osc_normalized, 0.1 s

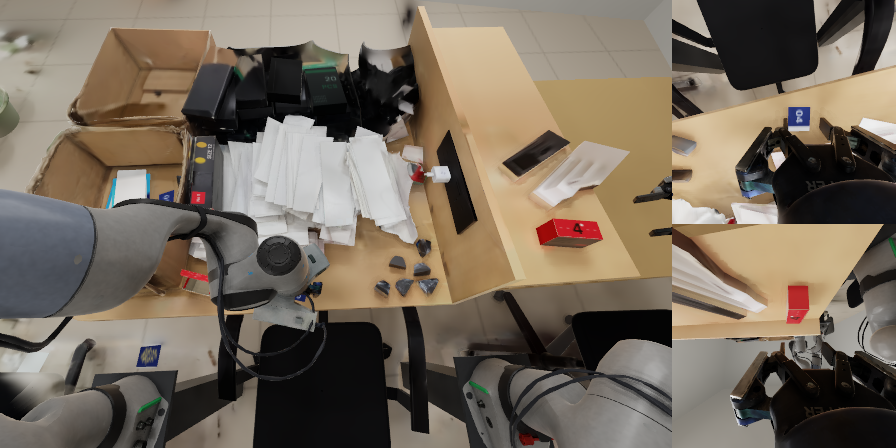R 316 -623 350, 5 87 -49, -100 7 3, 66. L 260 57 22, 1 2 -100, 21 98 2, 59. Camera 124 -26 793, 40 -4 -92, -4 -100 3

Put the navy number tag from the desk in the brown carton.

[0.000, 0.000, 0.000, 0.000, 0.000, 0.000, -0.51, 0.001, -0.002, -0.012, 0.004, 0.007, 0.005, -0.35]
